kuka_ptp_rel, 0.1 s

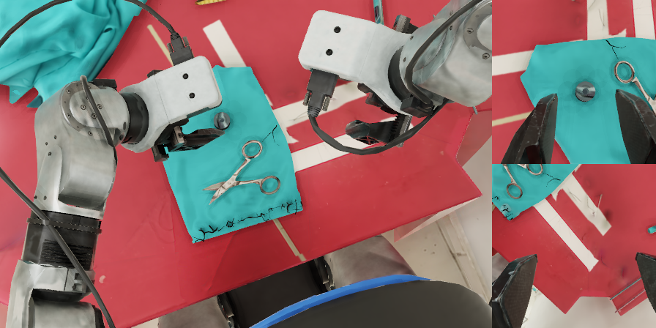R joints -62 -69 48 -25 112 79 -29, 223 -141 144, 18 15 -97, 76 -65 4, 71. L joints -39 23 -29 17 13 21 -72, 282 4 47, -3 -67 -74, -100 3 1, 40. Camera 103 26 749, 16 -6 -99, -35 -94 0

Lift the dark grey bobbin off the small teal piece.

R: PTP_REL {A1 -0.92, A2 -0.64, A3 1.51, A4 -0.33, A5 -0.57, A6 -1.08, A7 1.24}
R: GRIP(70.2)
L: PTP_REL {A1 -0.52, A2 -1.68, A3 -0.71, A4 4.33, A5 0.56, A6 -2.58, A7 1.57}
L: GRIP(32.7)
